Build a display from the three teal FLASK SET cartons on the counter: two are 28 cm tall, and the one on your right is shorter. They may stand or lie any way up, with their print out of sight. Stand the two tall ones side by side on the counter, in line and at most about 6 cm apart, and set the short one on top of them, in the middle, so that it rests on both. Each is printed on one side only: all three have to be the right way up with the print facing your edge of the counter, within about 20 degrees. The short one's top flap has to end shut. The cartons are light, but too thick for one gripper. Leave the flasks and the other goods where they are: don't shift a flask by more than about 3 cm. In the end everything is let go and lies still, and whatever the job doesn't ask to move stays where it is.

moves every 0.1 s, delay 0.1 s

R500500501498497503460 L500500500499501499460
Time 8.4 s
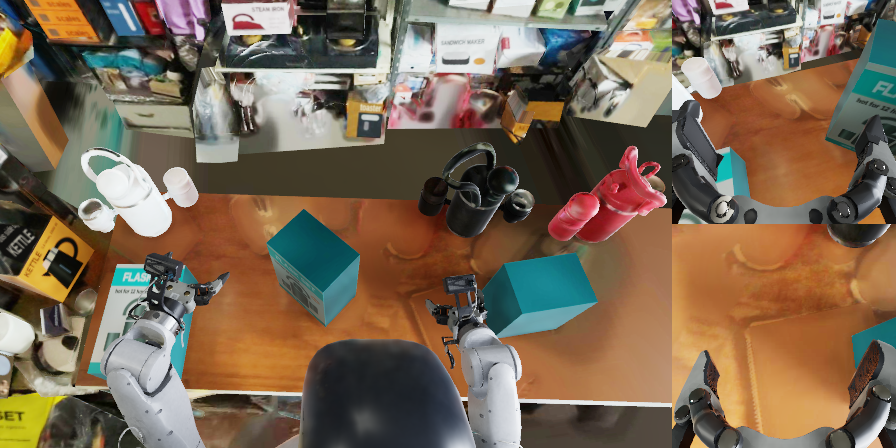C562 R570771345490559580599499513121e578764223 L424729350529524593595501470121e434760234

R499499502496495505460 L501500500498501498460
R503496505493492508460 L500500501497501496460
R501494507490488511460 L501500502496502495460
R504488511487486513460 L502501504495503494460
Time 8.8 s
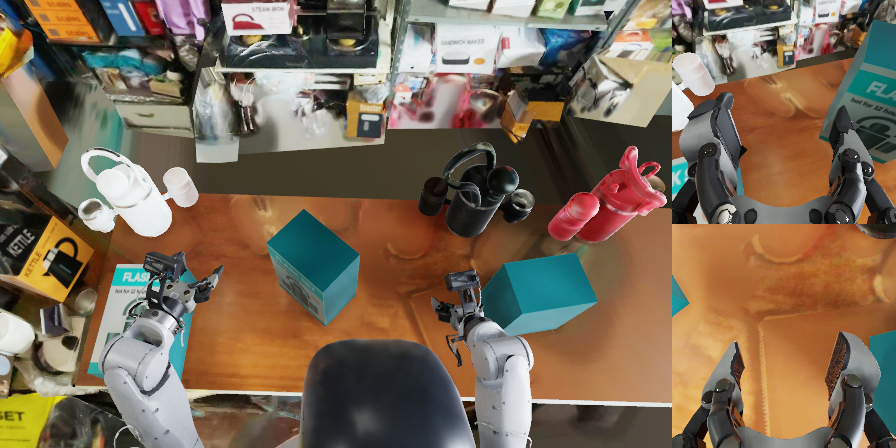C562 R568772345475564572597511524071e581763228 L425730350532526591595496468071e432759235

R502483513484485514460e538482554 L504501506494504493460
R500477516483484514460e557467557 L507502509494504492460
R501478515481483512466 L510503511494504492465e480494509
R500478514478485510481 L514505514492505491480e476492510
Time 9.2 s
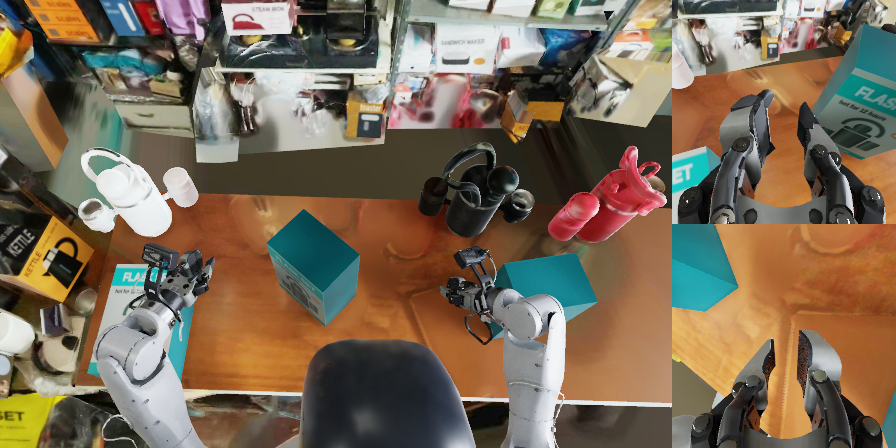C562 R564764349440569541580544541003e599750251 L428730353540530586591481464003e428758241

R500476513476486508500e555422555 L516507516491506491500
R497477510474489506500e539416553 L522508522490507489500
R497477509473492505500 L526509527489507487500e486489527
R485484501474502505500 L535514536487509484500e486486533
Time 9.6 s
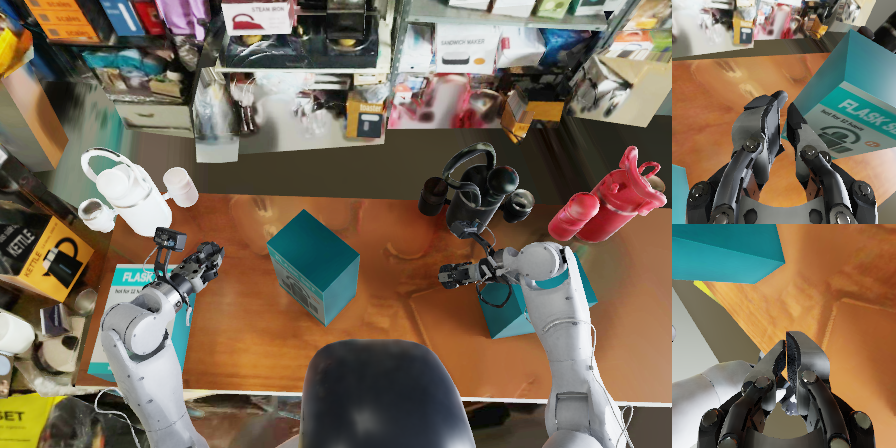C562 R558756351425567505564569535000e615728268 L436734362553534577583460461000e422754250

R477491493474512504500e502475513 L540520541485510482500
R467505483484520503500e517498481 L538520538485509483500
R466517477493526501500 L533518533487508485500
R469520472498527501500 L525515526490507487500e497484527
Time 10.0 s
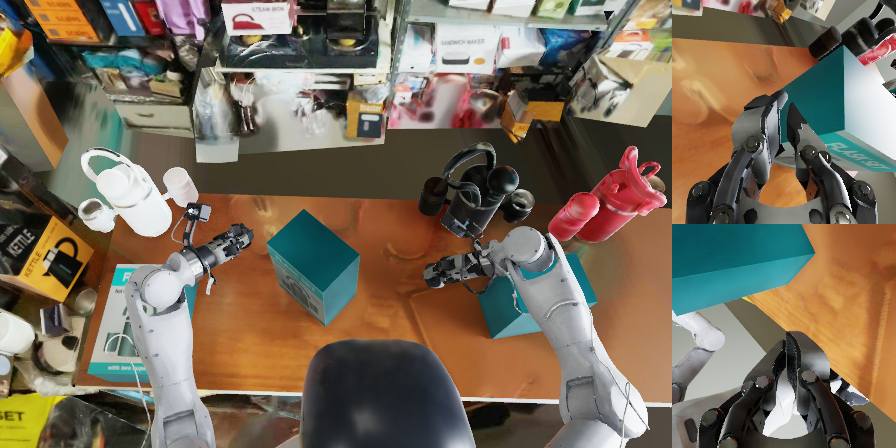C562 R548754349423563508563577502000e618720269 L449741374568535564568437462000e421750262

R469519472501527501500 L520514520491506489500e493485521
R467514474503526501500 L512515515492504492500
R465512475504524501500 L512513512493504492500
R462506479505523501500 L510512509494504492500
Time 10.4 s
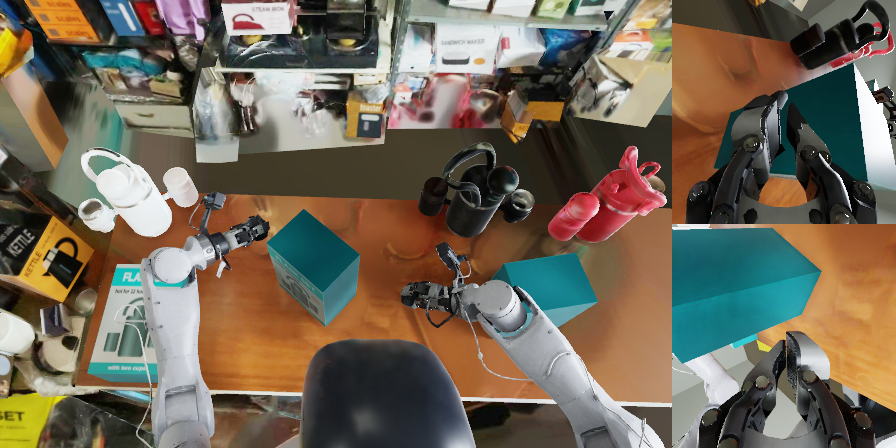C562 R536760342432561541558579479000e623728253 L456747382578531555555423466000e421744272

R457502482505523502500 L508512508494504493500e497488514
R452495485506521503500 L506511506494504494500e494488512
R450492487506520504500 L503512505495503495500
R454488491506516504500 L502509503496502495500
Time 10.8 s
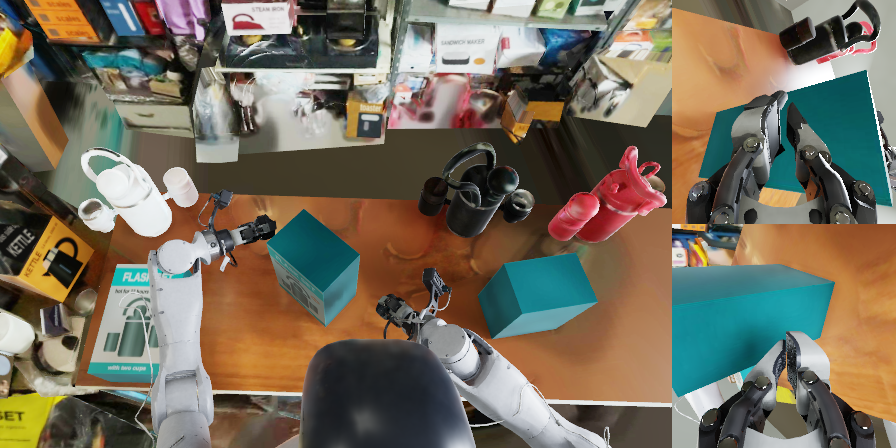C562 R523761339453556568549581467000e612744248 L460751384584527548545416470000e421740277

R457489491504513504500e451527507 L502508501496502496500
R469490495503510503500 L502505501497502497500
R475492496502506502500 L501503501498501498500e493493504
R488495499501503501500e486504506 Le493495501
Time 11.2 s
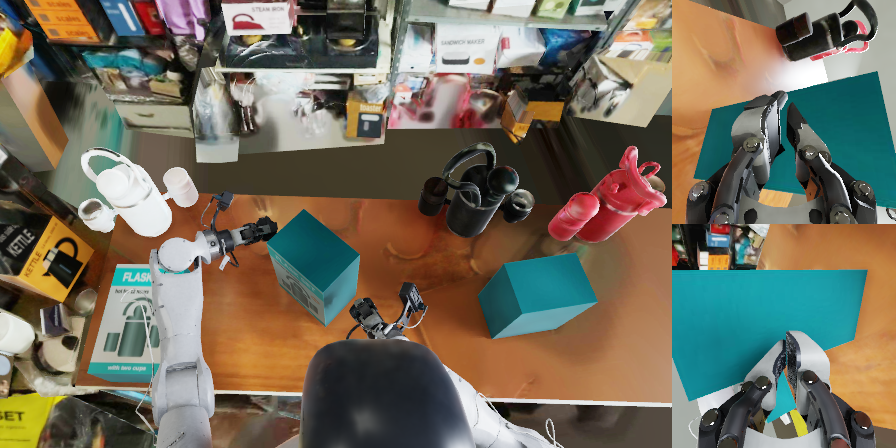C562 R509756337467550580539585464000e594756250 L461754385586524544538412473000e422737280

R493499498e497499505 L499503500
hold
hold
hold
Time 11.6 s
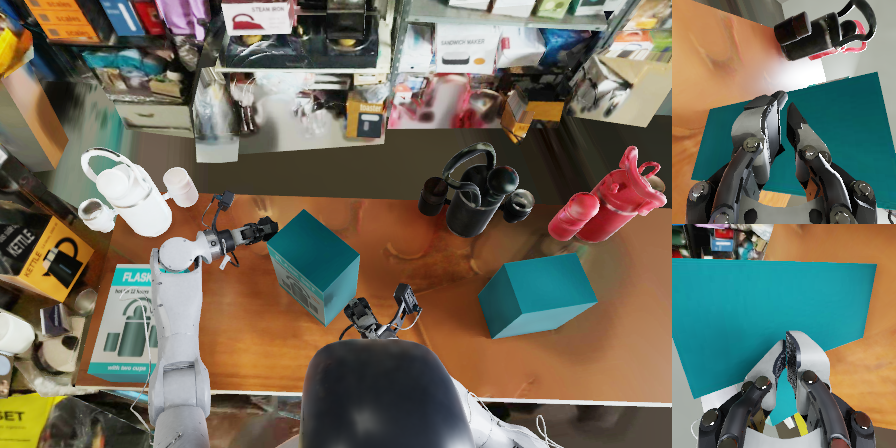C562 R507756337466549580539585464000e590757251 L460754385586525544539412473000e420737279

hold
R495500505 L504500496
R489499509 L509499492
R484497511 L512499488
R482496512e491493524 L514499487500501499500
R485497510e496490525 L512500488e494507488
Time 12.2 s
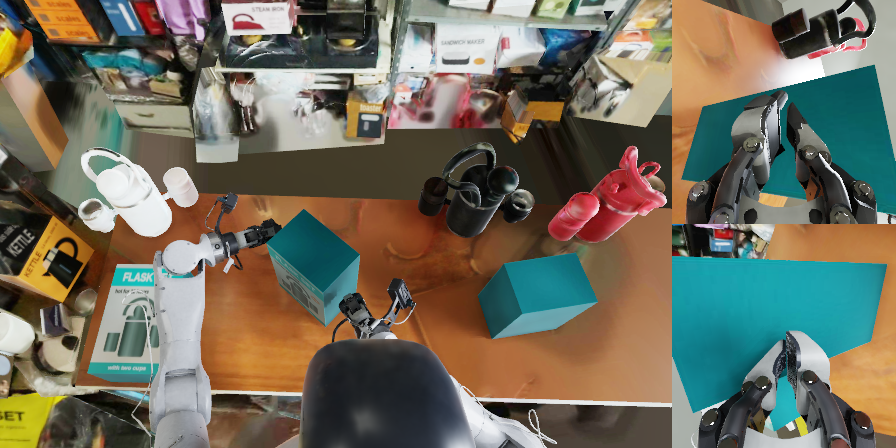C562 R502756341466550580539585463000e587756255 L464753381586525544539412473000e420740276

R489496510 L510501490e492505489
R492498508 L508503491
R492499506 L507502492
R498491505e505488517 L508494495500501501500
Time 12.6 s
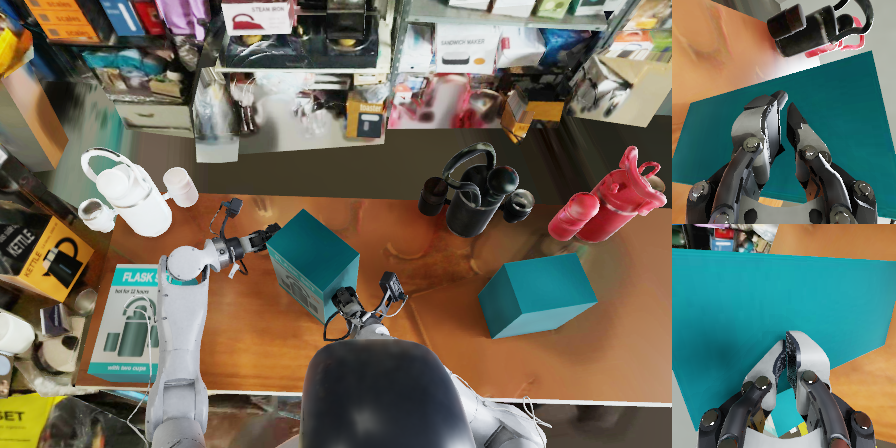C562 R500756344467550580539584464000e587753262 L466753379586524545539412473000e419742273

R503483505e509485520 L511486496500501501500
R519479514500499498500 L521483500503500503500
R530481521500499497500 L529486502504499504500
R543487530500499497500e539470512 L538494503504498505500
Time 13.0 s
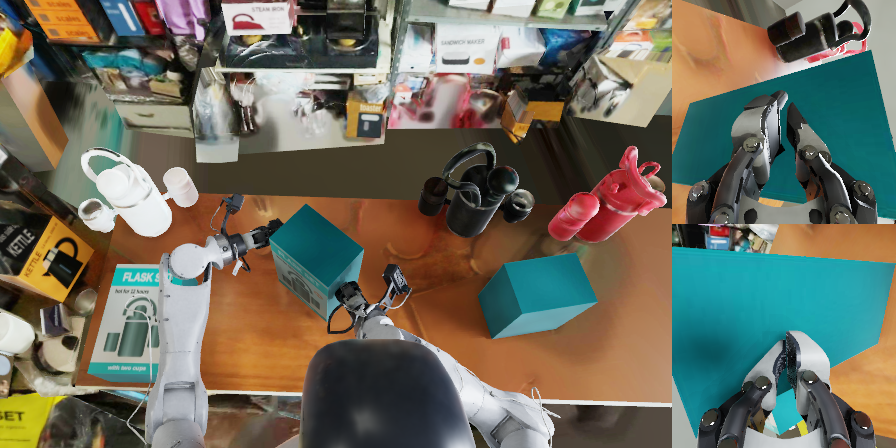C562 R506752348467553578542582462000e593747267 L470747381583527549544414472000e420743272

R550492533499499498500e548462510 L544499504504498506500
R558494537500500497500 L549500503503498506500
R558494537501501497500 L550499503503498506500
R557494538501501497500 L551497503503498506500
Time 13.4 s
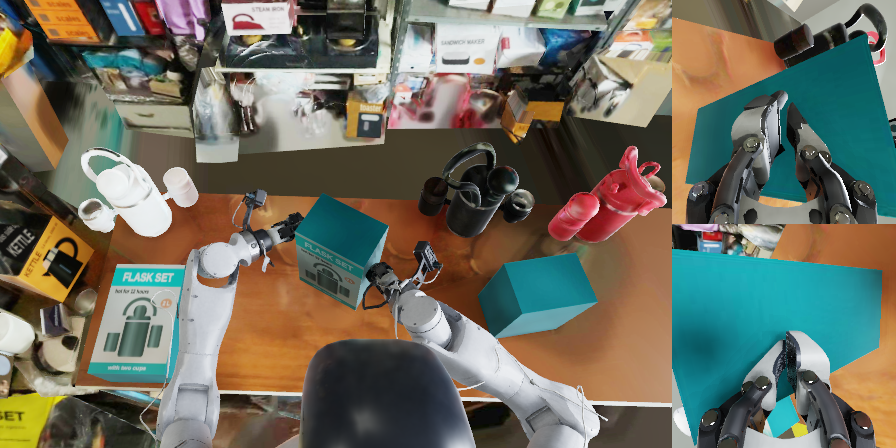C562 R523751358467556576545580461000e607736268 L482748385576531556553420473000e425745273

R555495537e530465497 L552497503503498506500
R554495536e525467497 L553496503502499505500
R552496535 L553496503501499504500
R543495531 L547496503501499503500
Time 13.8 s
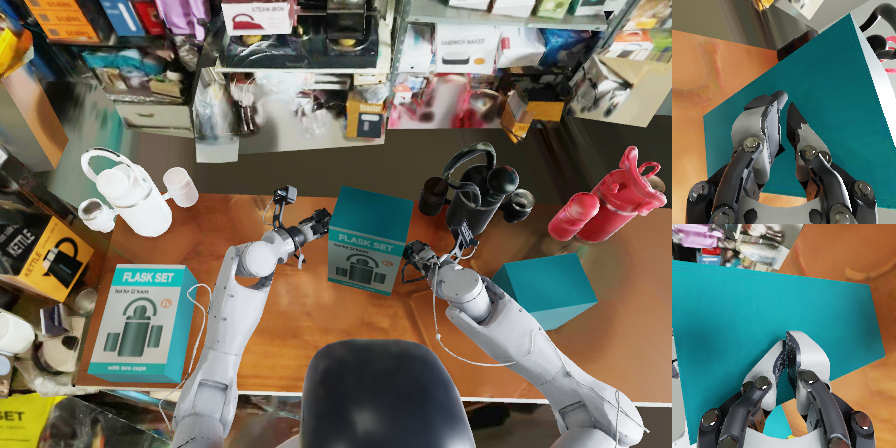C562 R548751374468557576547579461000e618723267 L501748389568537563563426475000e433745275

R535496526 L541497501501499503500
R522496519 L531498500
R515497513 L526497499500501501500
R503497506 L516498498
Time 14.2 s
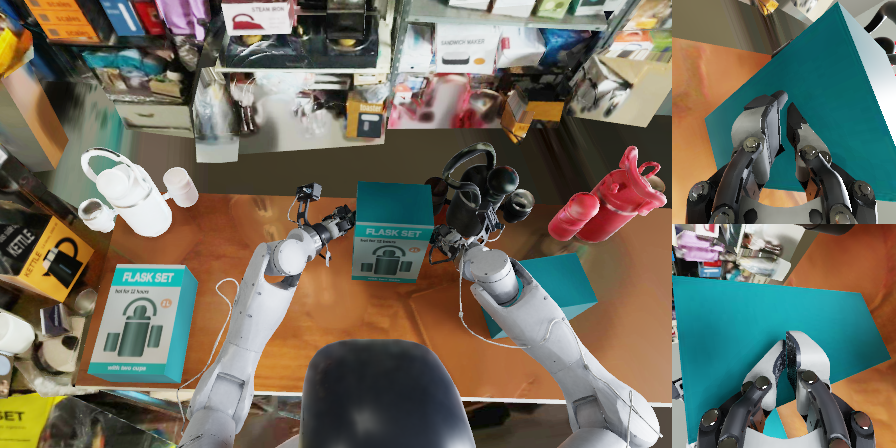C562 R559750382470557577547579460000e621719267 L510748390565539565566429476000e439744278

R498497502 L511497496
R493497499 L507498497
R493497499 L507498497
R492497499 L507498497
R492497499 L507498496
R493497499 L507498497
R493498499 L507498497
R493498499 L506498497
R493498499 L506498497
R493498499 L506498497
R493498499 L506498497
R493498499 L506498497
R493502499504499502500 L506502497504501499500
R493507500507498501500 L506507496507501499500
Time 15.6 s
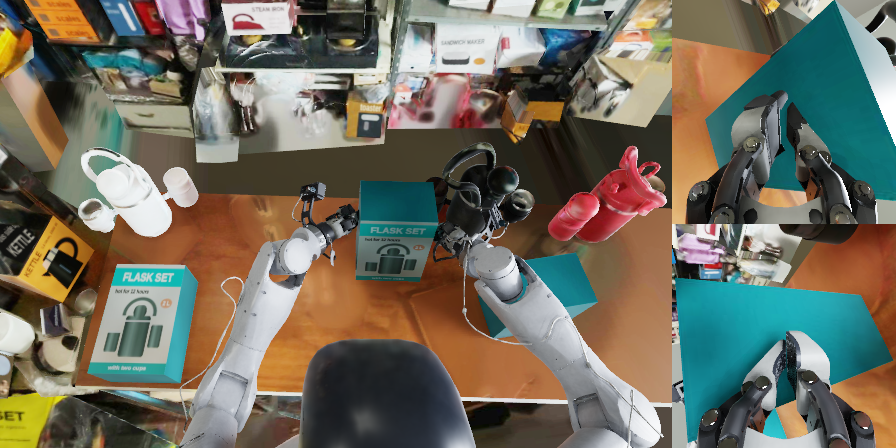C562 R561750383470555578547580462000e621719267 L512747391565538566567429476000e441744278

R493513498507498500500 L506513494507502499500
R493512498507498500500 L506512494507502499500
R493509497505498500500 L505510495505501499500
R493508497504498500500 L506509495503501499500
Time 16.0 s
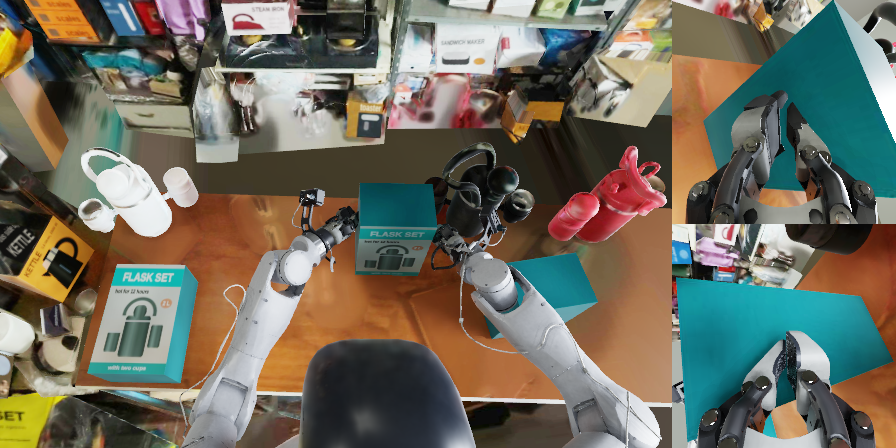C562 R561754384470547583548583471000e622721264 L512751391565529570566432468000e440746275

R495504498 L504505496
R497502497 L503503496
R503501497 L498502496
R508500497 L492501496
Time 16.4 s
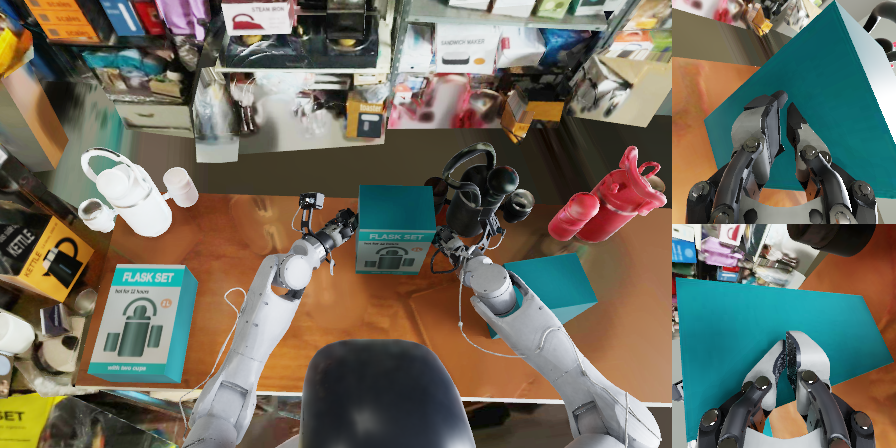C562 R561754384469544584548584474000e622721263 L512751391565528570565432467000e440747274

R514499498 L485500498
R520499500 L479500501
R515500501 L484501501
R509501501 L492501501
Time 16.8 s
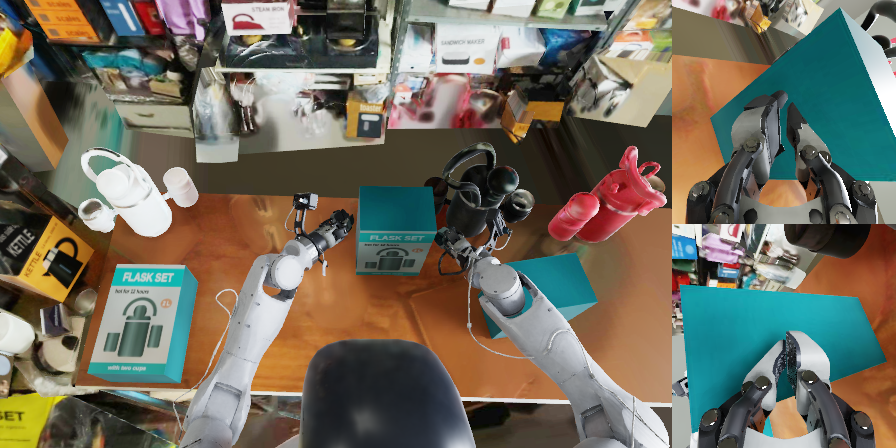C562 R565754383467544583548584474000e624720261 L507751390566528569565432466000e437747273

R503500500 L498501500
R503500500 L498501500
R502500500 L498501500
L498501500
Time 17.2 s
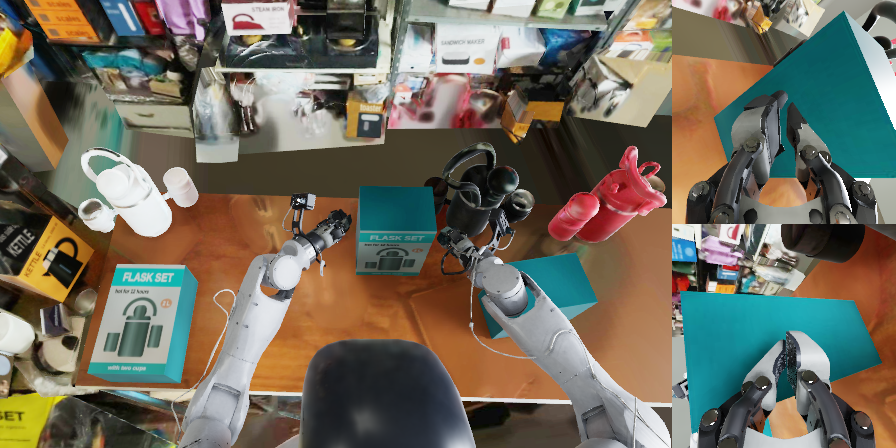C562 R566754383468544584548584474000e625719260 L506751390566528570565432466000e436748272

L498501500
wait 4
R502497492498498501500 L493500500
R503494484496496501500 L487499499
R499492475495494501500 L472497495
R492492470495492502500 L462495490
R482496467495491502500 L447495487
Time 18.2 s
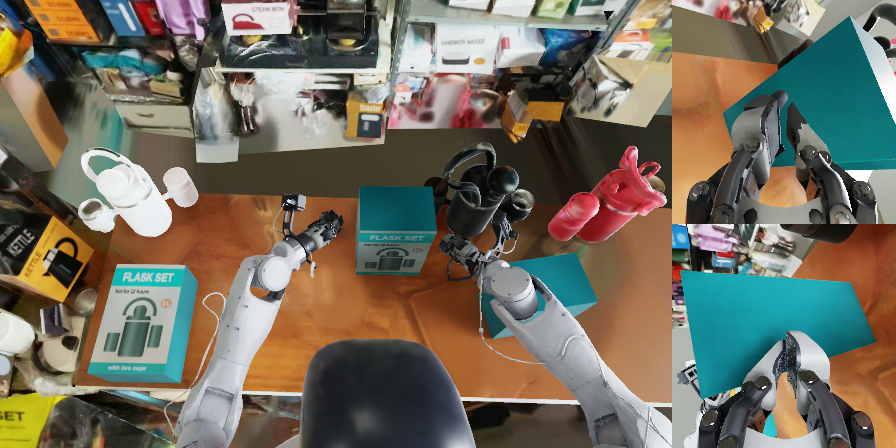C562 R565752375461549578548583472000e627717257 L499750388566528569564431466000e432748270

R475501467494491501500 L441494483500499501500
R467506468494491501500 L436494481498497502500
R464508471495492502500 L436493479497497502500
R460511473495492502500 L436494479496496503500e475499476
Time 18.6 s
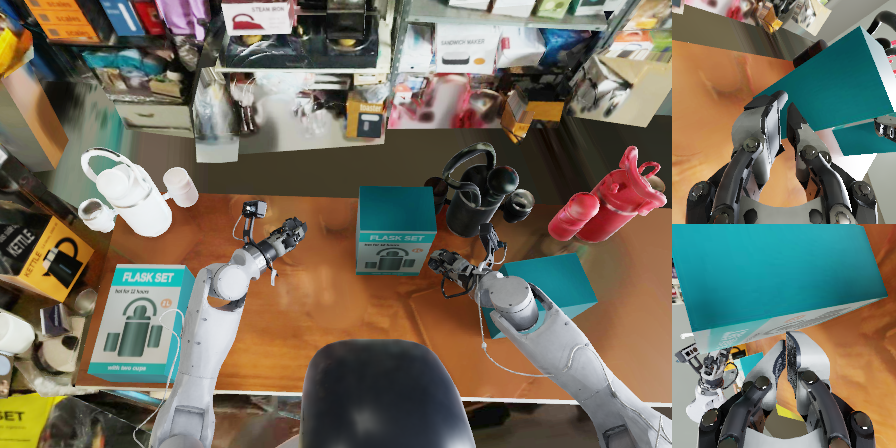C562 R555752363451553569549582472000e629715254 L475748381565530570566432469000e419749262

R458512474494492502500e491516506 L435495479495496503500e477498477
R455512476495493502500e488519509 L436494478495496503500
R454512478496493502500 L435495478495495503500
R452514478495493502500 L436497478495495503500
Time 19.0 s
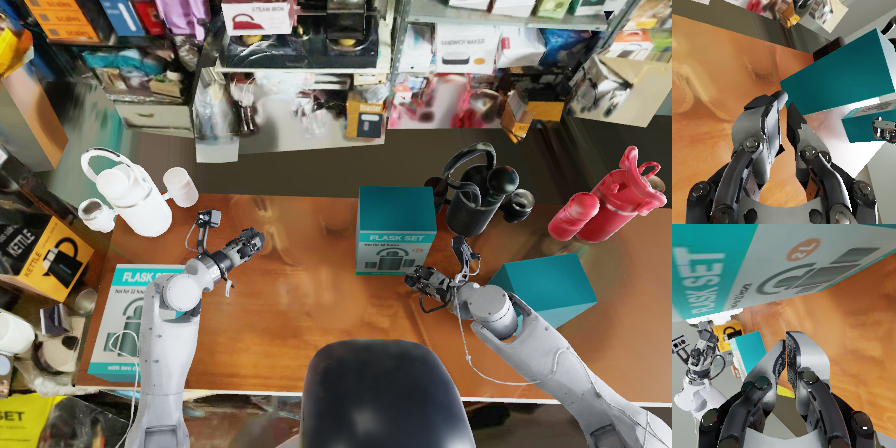C562 R539757354444557560550581470000e626720256 L450746373560538570570432477000e408747253

R453514480495493502500 L436498478494494504500
R451514480495493502500 L435499478494494504500
R451515481496493502500 L436499477494495504500
R450515482496493502500 L435502477493495504500
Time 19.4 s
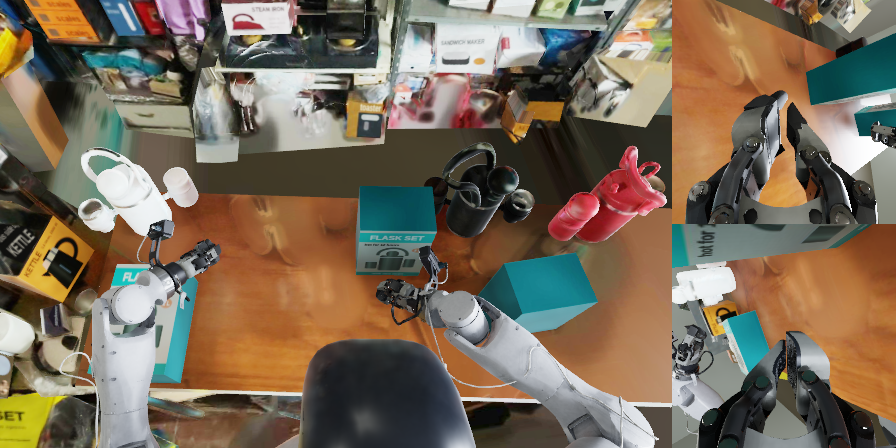C562 R519763346437559550551580470000e619727263 L421745363552548571575435489000e398741244

R451517483495493502500 L435503477493494504500
R450516485495493502500 L435505477494494503500
R451516486495493501500 L435507477494495503500
R450515487496493502500 L435510477493494503500
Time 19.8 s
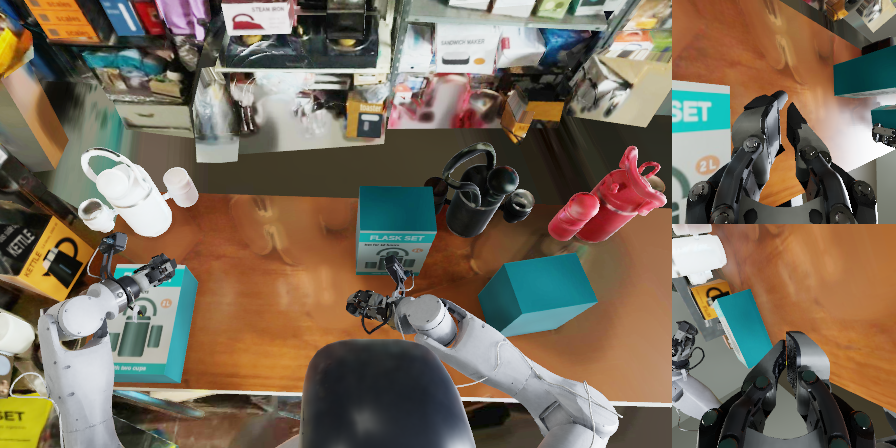C562 R502769341432561541552579469000e610732269 L399746355546556569578438499000e391736239

R450515488496492502500 L436511477494494503500e480476486
R450517489495492502500 L438516476495495503500e481475486
R450516491495492502500 L437521475494496503500
R452515493494492502500 L440527476495496501500
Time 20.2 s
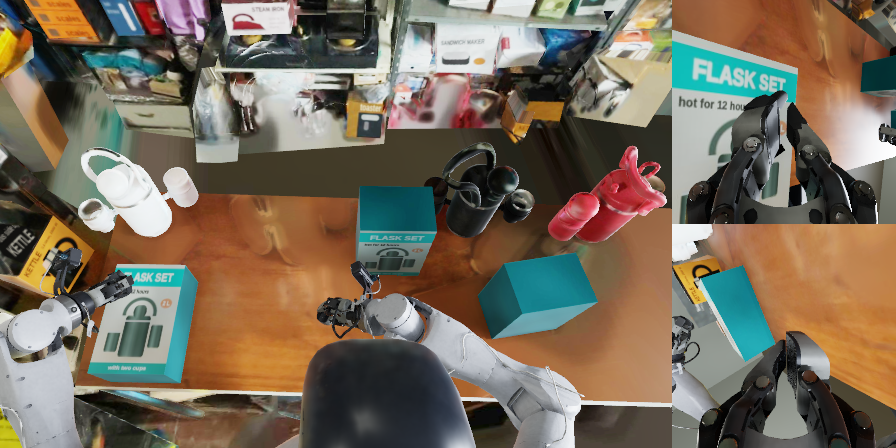C562 R481776336426561529553579469000e595736277 L371753344538564567581443509000e384727235

R454514495494491502500 L442530478496496501500
R459513501495491502500 L451538481498497500500e492484507
R464512504495491501500 L458544485e493486515
R476508507495492501500 L470548487
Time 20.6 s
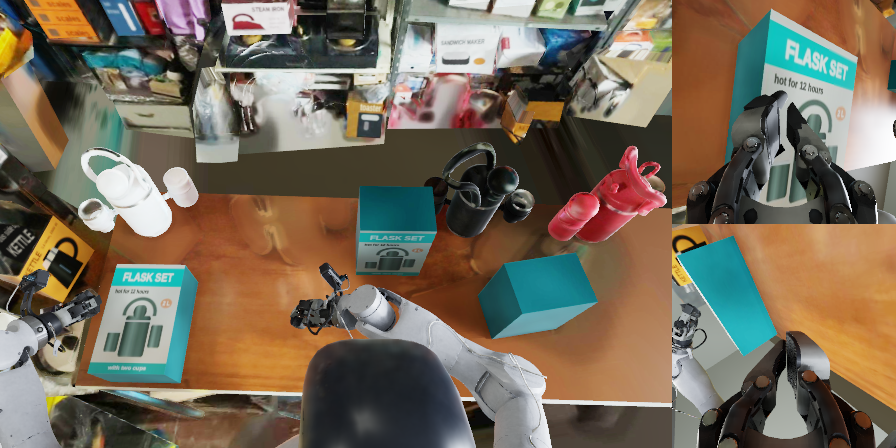C562 R467781335422561515555578469000e583736283 L352764338536566566582444512000e381723237

R484504508496493501500 L481544493
R493502509497495500500 L492532499
R496501507498497500500 L498524501
R498500505 L500511502
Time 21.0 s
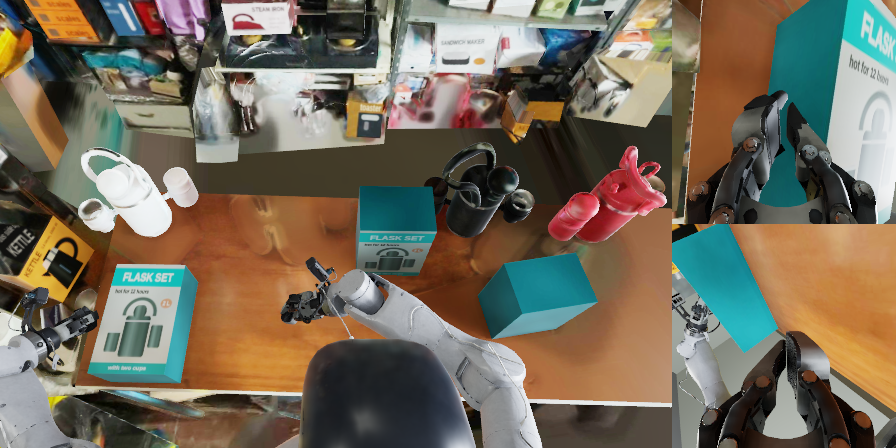C562 R462783338420560505556577469000e574733288 L345780335535567566582444514000e382722243

R499501501 L500504501
hold
hold
hold
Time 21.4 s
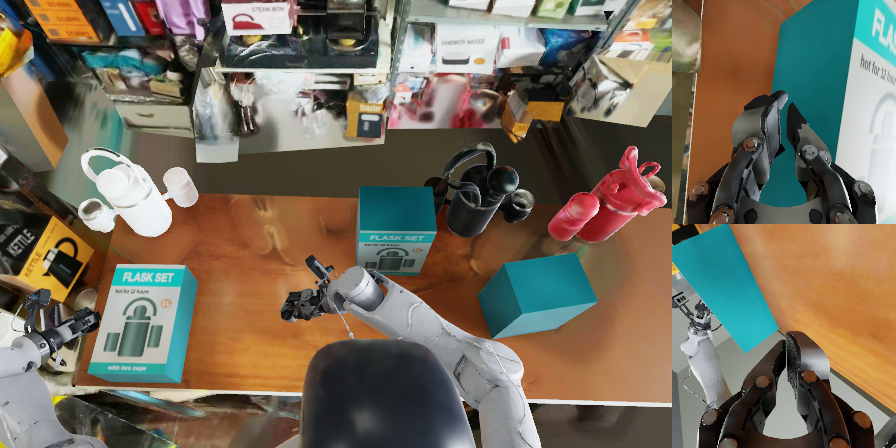C562 R462783339420560504556577469000e573732289 L345782335535566566581443514000e383723244

L506501500
L512501500
L514502498
L513502497
L519501498
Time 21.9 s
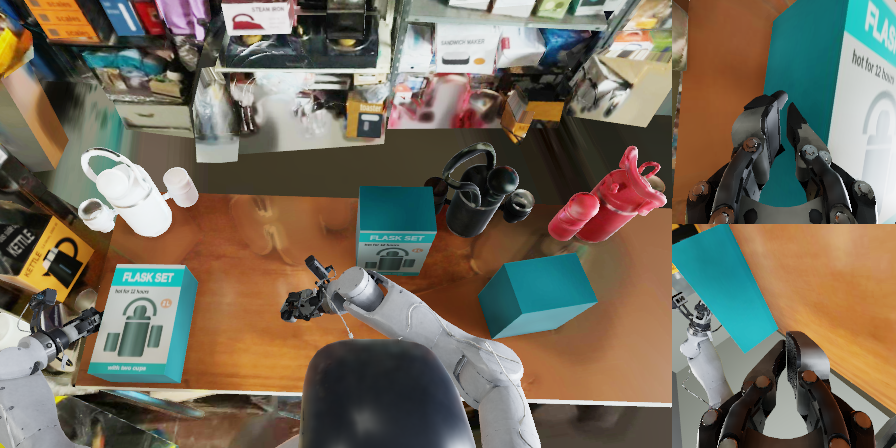C562 R462783339420560504556577469000e573732289 L350782335535566566581444514000e383725239

L526500499
L535501499
L541501498
L547502498
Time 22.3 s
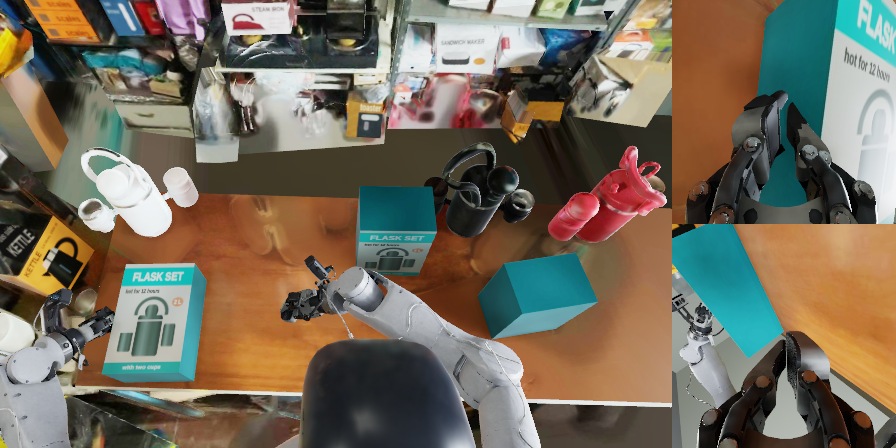C562 R461783339420560504556577469000e573732289 L360782335535566566581443514000e385728231

L549502498
L550501498
L550500498
L544500498
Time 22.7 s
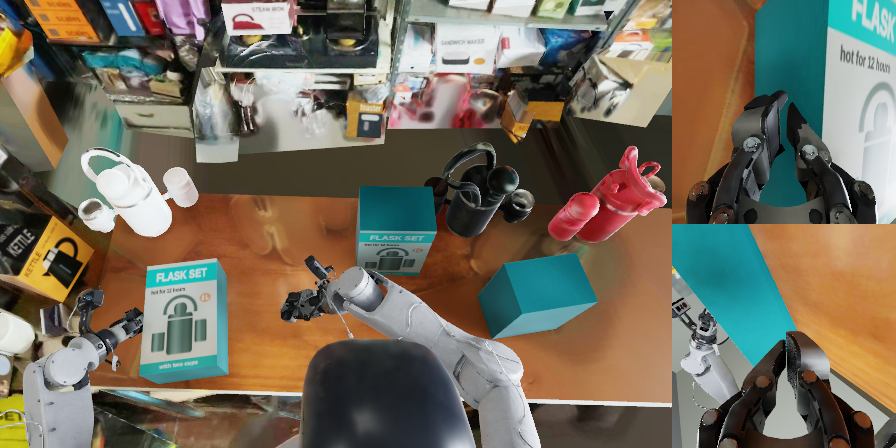C562 R461783339420560504556577469000e573732289 L379782335534567566581444514000e389732221

L539500498
L528500499
L522501499
L506500499
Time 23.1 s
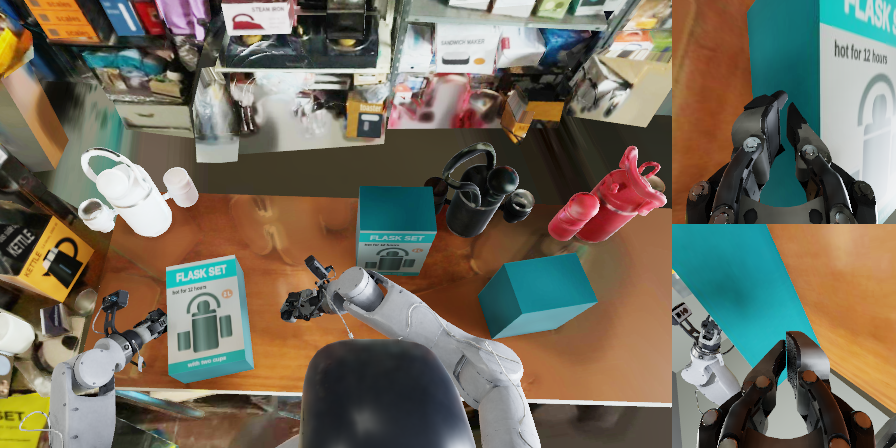C562 R461783339420560504556577469000e573732289 L392782334535566566581444514000e392735217

L497499499
L487497499
L481495500
L486496501
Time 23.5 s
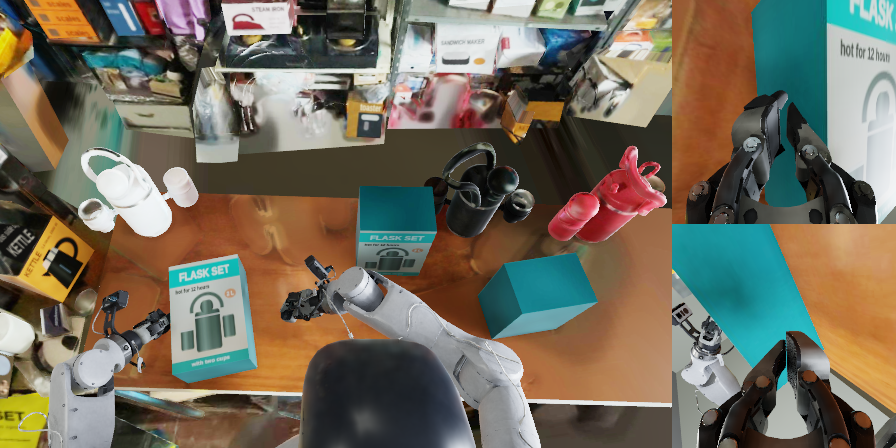C562 R461783339420560504556577469000e573732289 L389781334535566566581443513000e392735217

L495498501
hold
hold
R499500500501499500500 L496500496497499498500
R499500501502499500500 L493500492494497495500
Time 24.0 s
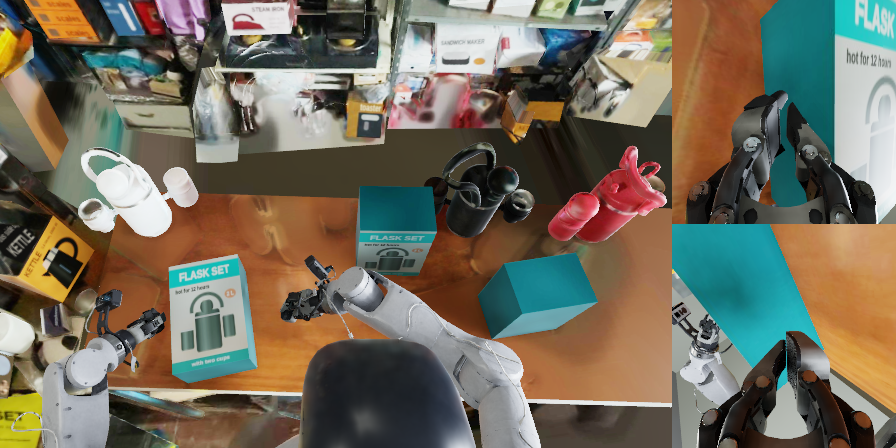C562 R461783339420560504556577470000e573732289 L388781333536567565581443515000e390734218

R497501502504499500500 L487502490489493492500
R495503502505498501500 L486505489486492489500
R489505503506497501500 L487508492483490486500
R485508505507497501500 L490512495479488484500
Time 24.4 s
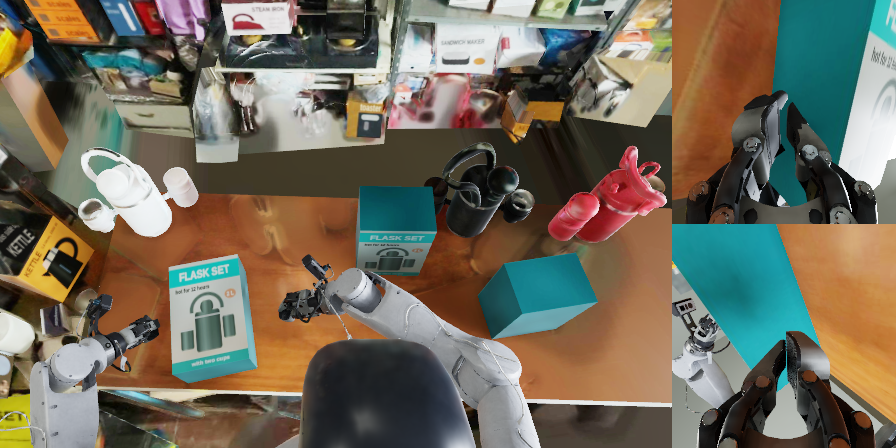C562 R460784340420559506556579475000e572732289 L384783329539573557571437532000e388732221

R480508505507497501500 L496515500478488484500
R479509505507497501500 L500516505478488484500
R479508504507496501500 L503515508479488483500
R481508504507496501500 L504513509479487483500e495490541
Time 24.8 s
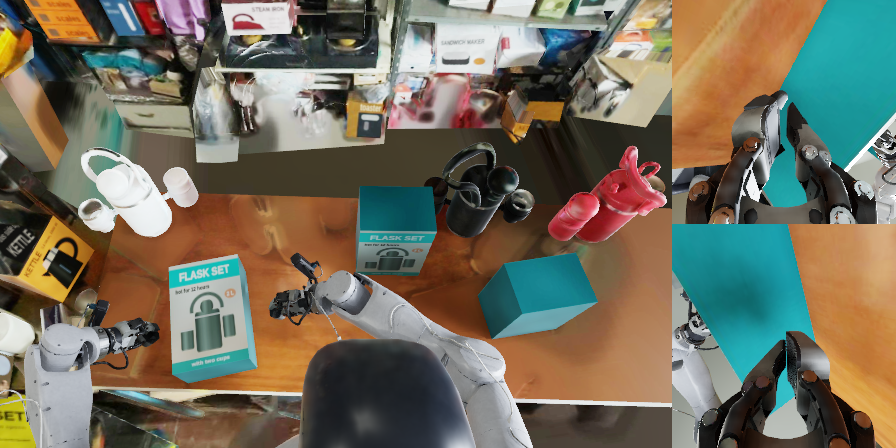C562 R452787342418557508556582486000e564732289 L382790329548578540547439564000e386729233

R487506503506497501500 L503509508482489486500e496488536
R492504501505498500500 L501506505484492489500
R496502501504499500500 L501502504489494491500
R498501500503499500500 L501500504493495494500
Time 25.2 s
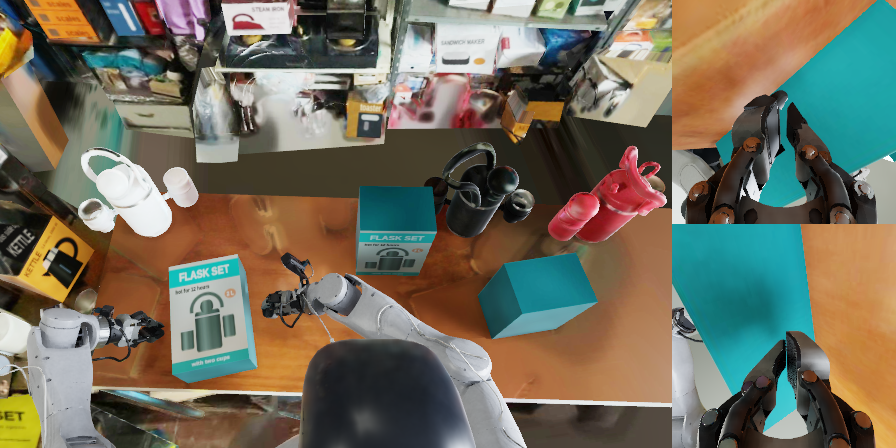C562 R448789343417555510555583495000e559731289 L384793331559576527524452584000e385726246

L500500502496497497500
Le497494503
Le497495500
L499501498
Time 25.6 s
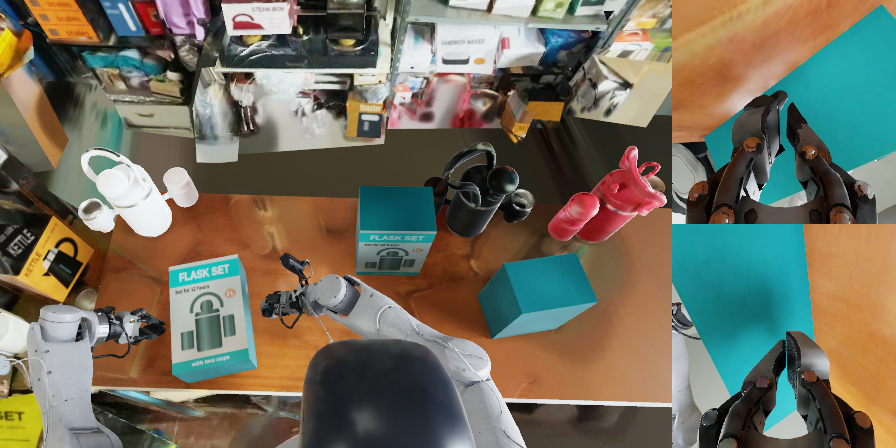C562 R447789343417555510555583496000e558731289 L384793331561575526520454586000e385725250

hold
hold
hold
hold
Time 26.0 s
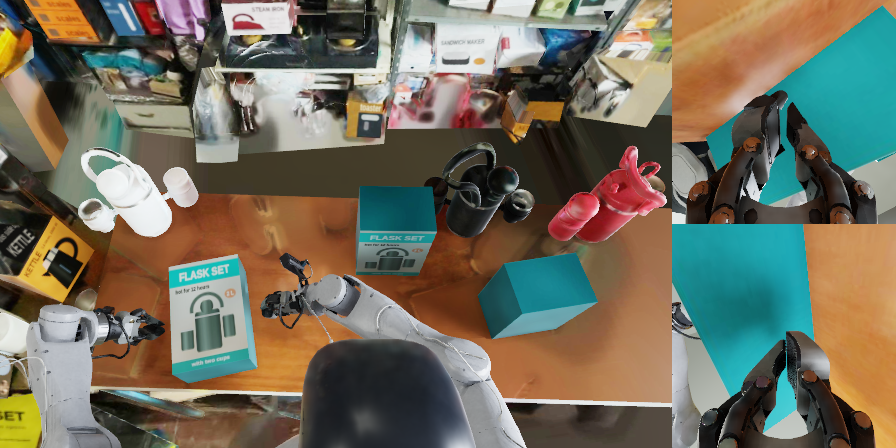C562 R447789343417556510555583496000e558731289 L384793331561575526521454586000e385725249

R494500499 L506501501
R487500497 L512501503
R482500495 L517500504
R480500494 L520500504
R483501495 L517500503e496496494
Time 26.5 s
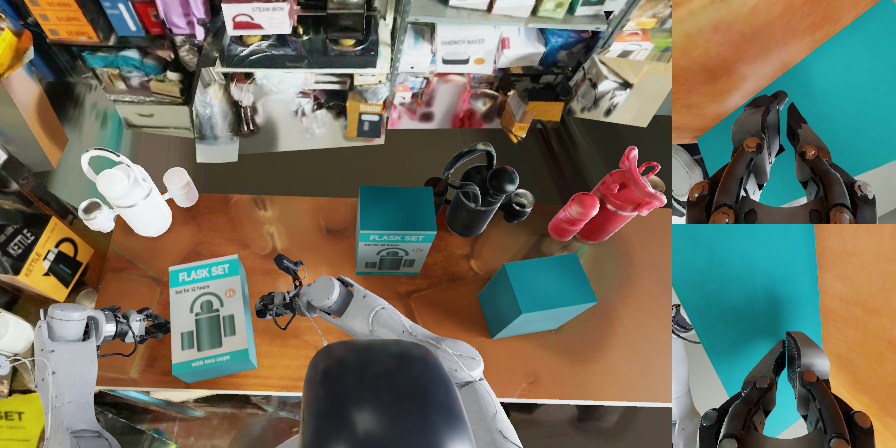C562 R442789342418556511556583496000e553731289 L390793333560576526520454587000e385726248

R485500495 L514500502e495494496
R489501497 L509502499
R490500497 L510502500
R493490498501499501500 L510492502502502500500
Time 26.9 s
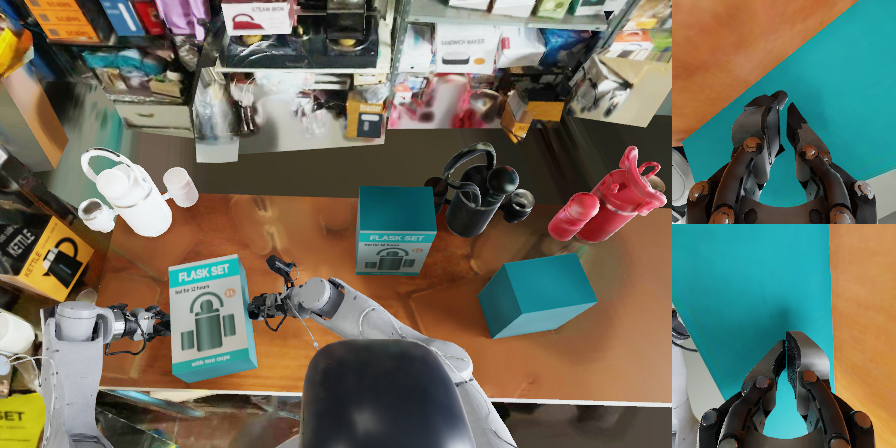C562 R439790342418556511556583496000e550730288 L393793334559576526520454587000e384724246

R496479499503499501500 L510482504503503499500
R502466507510499502500 L515469516510505500500e493489495
R507459513517499502500 L519461526516507502500e494490496
R513459520523499501500 L525462532522511505500
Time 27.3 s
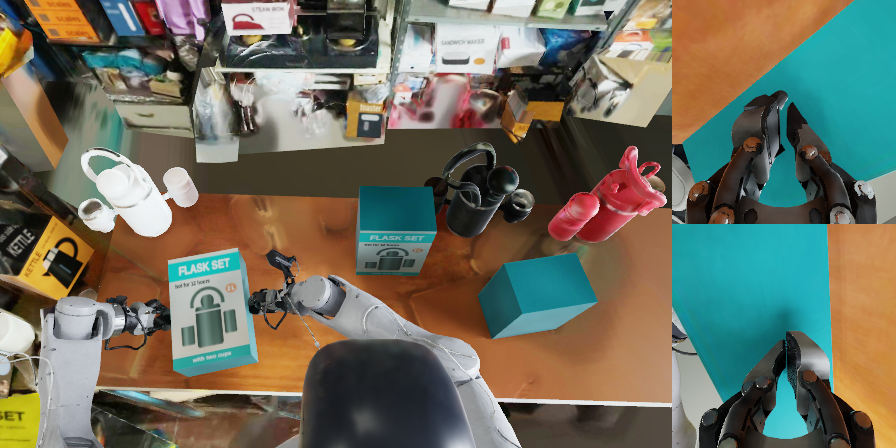C562 R441781347419555520557582506000e556729290 L395783339558575533526445579000e382723244

R516462523526499500500e528497505 L528463538526512506500
R518466525528500500500e526499503 L531465541527512506500
R517468525527501500500 L531467541527512506500
R518473524527501498500 L532469541528512506500
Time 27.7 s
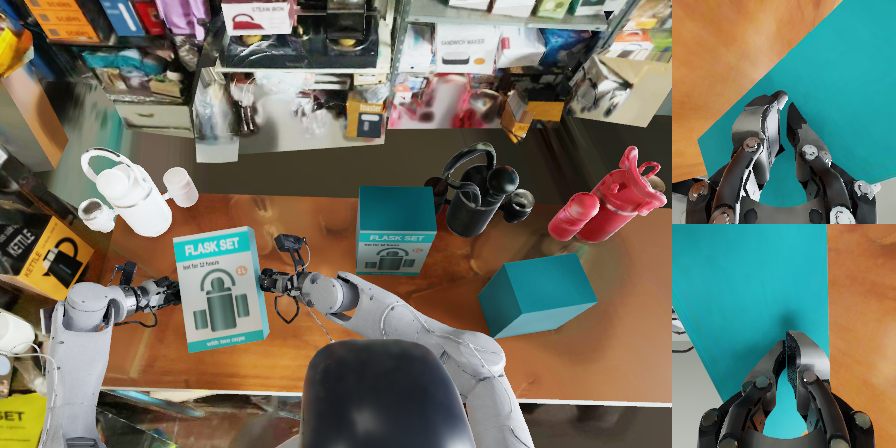C562 R450768359421545542560571536000e566727292 L404771355556566550544425549000e384724246

R518475524528501497500 L532471540528512506500
R518481524528502496500 L533476539527511506500
R517484524528502496500 L532479539527511506500
R516489524528503495500e504505497 L532485537527510506500
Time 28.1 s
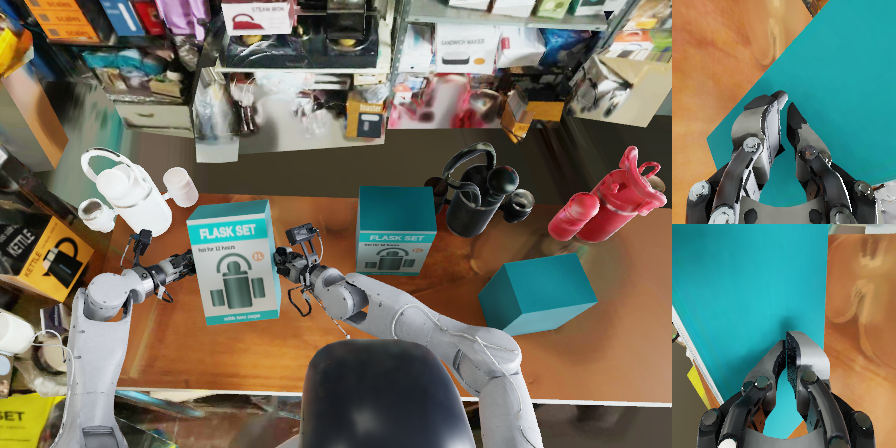C562 R459761370426531559566550556000e572725293 L413762369558551564556419514000e388728251

R516493525528503495500e499508496 L532488537527510506500
R516500524526504495500 L532493535526510506500
R515504523526505494500 L532496535526509506500e530513532
R511505519522505495500 L528499531523507504500e529510530
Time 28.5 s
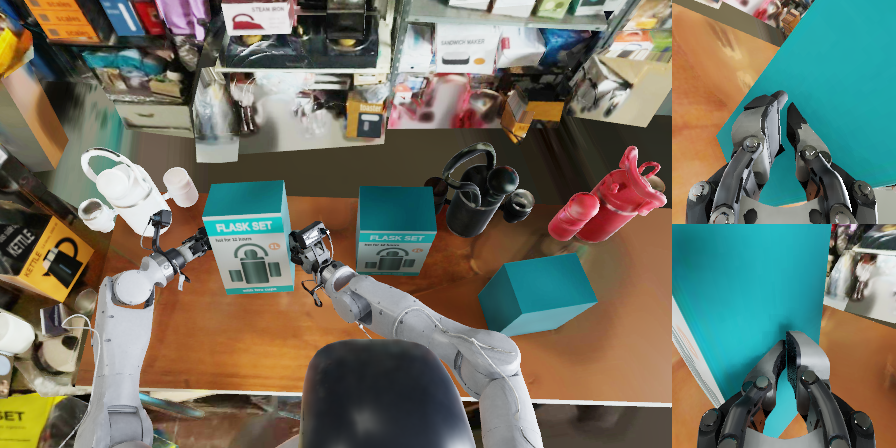C562 R468758383433510573574518565000e572727292 L423759384562531572564428475000e396733260

R508506516519504495500 L525499527520505502500
R502506509514502496500 L519501519514504502500
R499507505509501498500 L516503513509503502500
R494503500504499500500 L511500507505502501500
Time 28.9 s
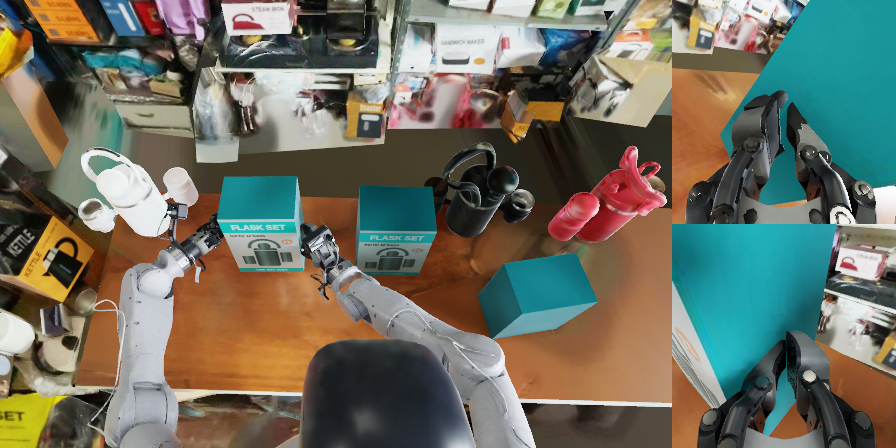C562 R475761390439495579579496561000e566729291 L430760394565515575566441454000e405735270

R492501497 L509498502
R491498494 L507497500
R491497494 L507497499
R491498494 L508497499
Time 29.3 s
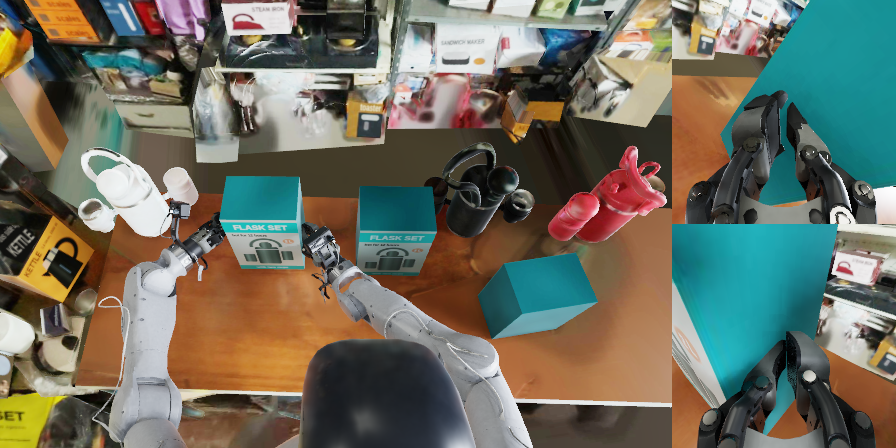C562 R475762391439495579579495561000e564730290 L430760394565514575566441454000e406734272

R492498495 L508497500
R492498495 L508497500
R492498494 L508498499
R492498495 L508498499
R492498495 L508498499
R492498495 L508498499
R492498495 L508498499
R492498495 L508498499
R492502494501499500500 L508503499502503499500
R493507493 L508507500502503499500
R493510493501500500500 L507510501502503500500
R493509494502500500500 L507508501502503500500
R492507494 L506506501
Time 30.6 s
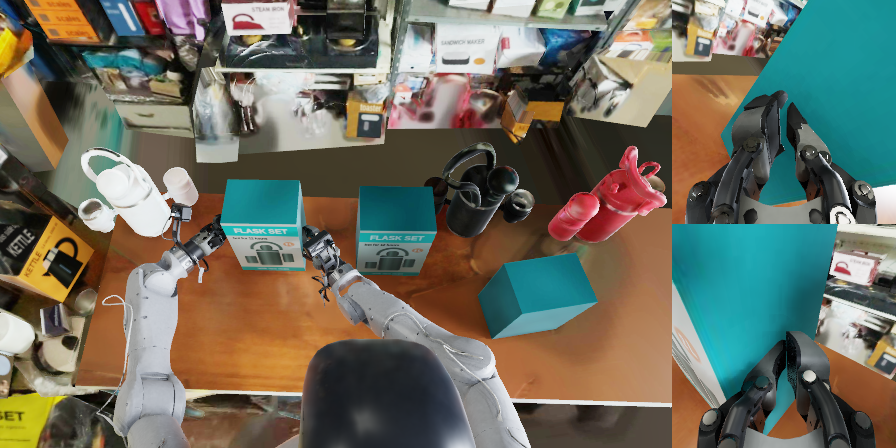C562 R475765390440494580580493559000e562731289 L430763394567512574565442451000e408734275

R493506494 L506504501502502499500
R494502495 L505501500
R495500495 L504500500
R499499496 L501499500
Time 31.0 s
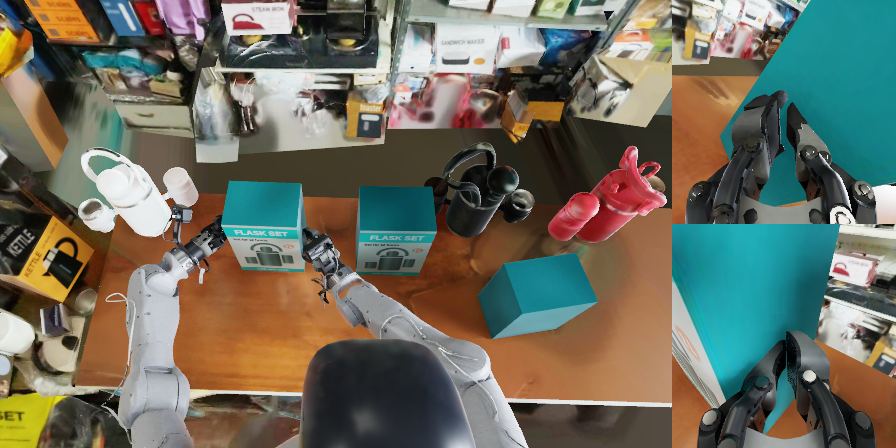C562 R475767390440493580580493559000e561733289 L430765395567510573564442449000e410732277

R504498496 L499499500
R505497488 L499501499
R506496481 L499503498
R504498468 L499507497
